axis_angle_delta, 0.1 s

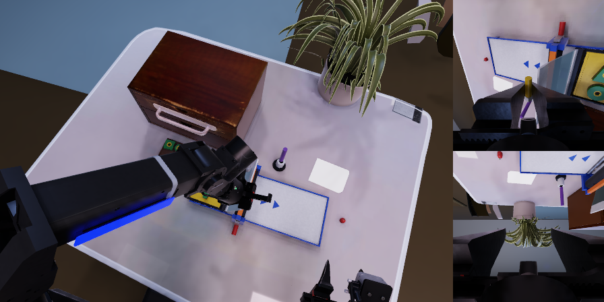R 267 -249 248, 85 6 -52, -6 100 1, 65. L 353 -21 198, 10 -42 -90, 1 91 -42, 10. Camera 225 -25 803, 36 14 -92, 32 -95 -2

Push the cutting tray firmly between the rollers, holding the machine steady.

right position: 3.3 1.5 -3.5; rotation: -0.18 0.96 0.21 9.8; gripper: 4.8
left position: 0.0 3.9 0.7; rotation: 0.99 0.11 0.03 3.7; gripper: 0.0
